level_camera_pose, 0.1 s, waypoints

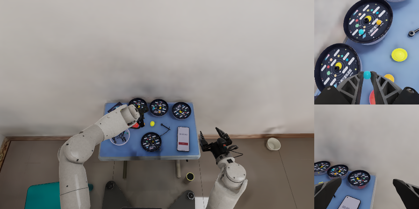R 280 952 388, -24 27 93, 97 -1 26, 82. L -73 1114 561, 24 87 43, 47 28 -84, 11. Camera 1197, 2 87 50, 100 -2 0
R570738347476527593597499526082 L482779390524587543547528416011

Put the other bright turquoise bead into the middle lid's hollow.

L491778395524583550566524429004
